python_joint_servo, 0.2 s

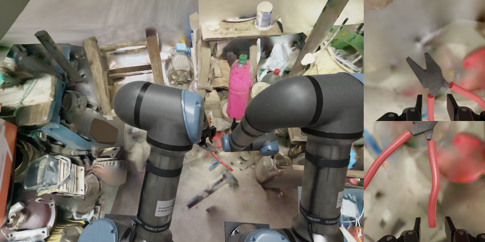R joints -84 -136 -124 -10 98 -83, 478 -275 66, -2 14 -99, 100 -2 -2, 35. L joints -103 -140 -108 -29 72 -50, 474 -102 69, -19 -28 -94, 62 -78 10, 35. Camera 42 -27 1102, 48 7 -87, 6 -100 -4
right.servo_j([-1.462, -2.380, -2.168, -0.174, 1.707, -1.447])
right.gripper.move(0.035)
left.servo_j([-1.802, -2.441, -1.890, -0.512, 1.249, -0.872])
left.gripper.move(0.035)

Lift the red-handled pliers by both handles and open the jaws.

right.servo_j([-1.464, -2.334, -2.175, -0.211, 1.707, -1.449])
left.servo_j([-1.732, -2.418, -1.834, -0.616, 1.269, -0.801])
